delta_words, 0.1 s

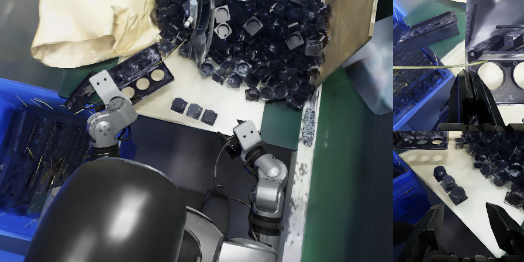R 85 655 158, -47 50 73, 84 1 54, 56. L -234 678 255, -36 77 53, 83 1 55, 2. Camera 757, -1 97 23, 100 1 0

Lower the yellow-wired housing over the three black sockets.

R right 0 tipaway 0 open 1 L right 27 up 9 near 7 cw 12 close 2
